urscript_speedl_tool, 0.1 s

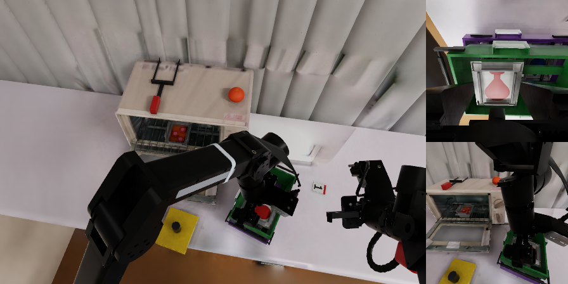R 295 579 206, -2 86 50, -100 1 -5, 30. L 110 690 239, 23 96 -14, 47 2 88, 66. Camera 793, 0 84 53, 100 0 0

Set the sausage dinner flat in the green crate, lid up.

speedl(in_tool([0.000, 0.000, 0.000, 0.00, 0.00, 0.00]), a=5) # right
rq_move(164) # right
speedl(in_tool([0.006, -0.005, 0.027, 0.00, 0.00, 0.00]), a=5) # left
rq_move(62) # left
